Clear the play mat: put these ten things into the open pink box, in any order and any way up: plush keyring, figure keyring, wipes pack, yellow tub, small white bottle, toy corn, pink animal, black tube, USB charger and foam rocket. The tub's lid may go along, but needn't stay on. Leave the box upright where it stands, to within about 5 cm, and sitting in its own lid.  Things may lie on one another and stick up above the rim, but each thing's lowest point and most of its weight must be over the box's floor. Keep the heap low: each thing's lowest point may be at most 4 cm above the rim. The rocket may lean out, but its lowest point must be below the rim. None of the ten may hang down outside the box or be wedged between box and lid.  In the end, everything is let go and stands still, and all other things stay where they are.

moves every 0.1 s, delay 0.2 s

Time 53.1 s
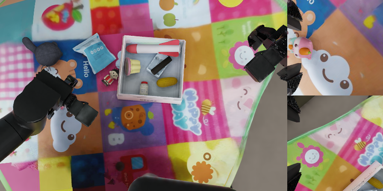C578 R582740323500600502435498576083e634661254 L435783306486599510443501418068e402685232

L499505499499500501460
L500502499500501500460
L499500500500500500460
L499500500500500500460
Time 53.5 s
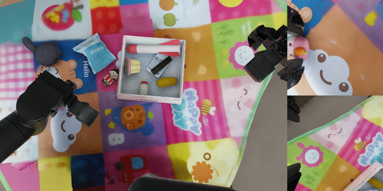C578 R582740323500600502435498576083e634661254 L435785306486599510443500418047e403686233

L499500500500500500460
L500488500
L501476500
L509469505502504501490
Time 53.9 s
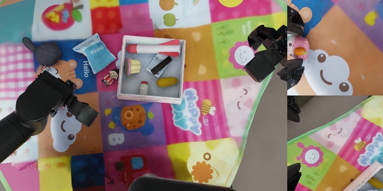C578 R582740323500600502435498576083e634661254 L435783305486599509443499418047e402685233

L517469509502507501490
L514482506501505500490
L506493504
L501498501
